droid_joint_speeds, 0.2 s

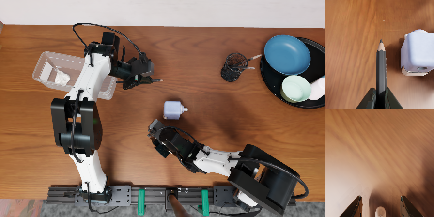R joints 58 98 32 21 3 4, 218 64 27, 43 56 -71, 79 -62 -1, 32. L joints -5 118 95 -62 50 81, 400 91 150, 1 -76 -65, -100 -2 2, 7. Camera 32 43 895, 33 0 -94, 1 -100 1

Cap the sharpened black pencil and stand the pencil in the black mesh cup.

[-0.01, 0.01, -0.07, 0.03, -0.02, -0.04, 0.66, 0.00, 0.00, 0.00, 0.00, 0.00, 0.00, 1.00]
